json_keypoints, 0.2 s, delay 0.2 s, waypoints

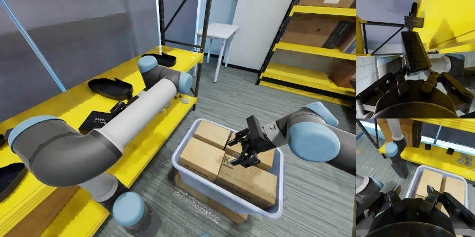R 337 -45 6, -20 54 -82, 94 35 0, 76. L 168 407 79, -97 17 -19, 18 -3 -98, 54. Camera -18 5 487, 62 34 -71, 49 -87 1
{"right": {"points": [360.5, -108.9, 104.5, 291.4, -61.4, 6.1, 381.8, -27.9, 6.0]}, "left": {"points": [283.8, 385.8, 101.3, 174.5, 405.5, 42.9, 160.9, 407.5, 115.3]}}

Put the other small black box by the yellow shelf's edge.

{"right": {"points": [362.2, -109.3, 105.0, 292.2, -62.3, 7.0, 382.2, -28.5, 6.1]}, "left": {"points": [170.9, 428.9, 115.4, 64.1, 450.9, 62.6, 54.5, 455.6, 94.8]}}
